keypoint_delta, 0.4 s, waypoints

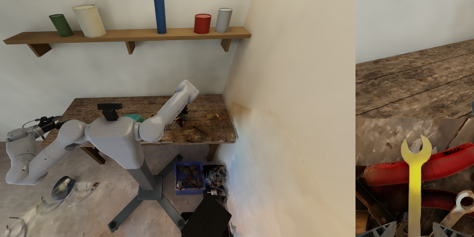R 7 887 797, -23 96 -15, -57 0 83, 25. L -845 726 637, 46 26 85, 88 -3 -47, 83. Camera 942, -1 76 65, 100 2 0

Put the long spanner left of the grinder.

R497513498502500497497500504
